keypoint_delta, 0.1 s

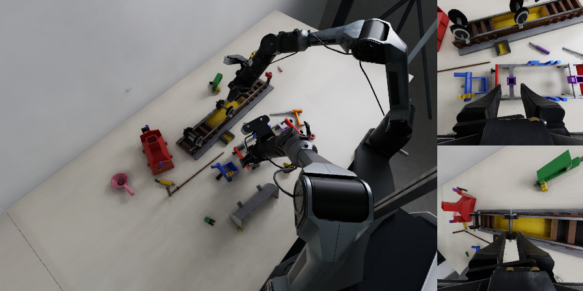R 50 707 629, -50 84 -18, 58 49 65, 23. L 115 726 424, -27 87 42, 85 0 53, 39. Camera 797, 0 85 52, 100 0 0

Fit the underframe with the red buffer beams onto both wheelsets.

R500500500497497497502502503 L495512509498499499506500504
